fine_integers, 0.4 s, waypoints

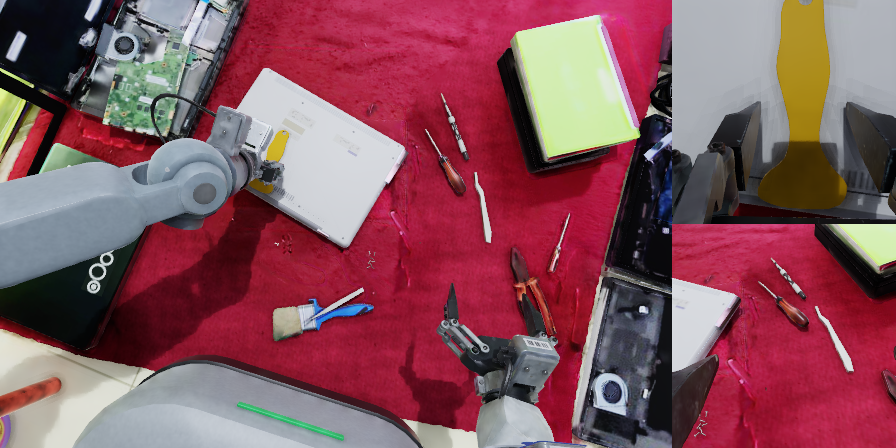R 299 -214 234, 81 11 -58, 14 -99 0, 101. L 429 189 48, 37 -4 -93, -11 -99 0, 51. Camera 271 2 758, 11 3 -99, 28 -96 0
29924,-21445,23362,-27276,-1905,-14153,10140,42945,18939,4810,30597,-1766,5943,5131

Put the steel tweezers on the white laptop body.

29924,-21445,23362,-27276,-1905,-14154,10140,38935,15005,11937,29753,-3764,6071,5610
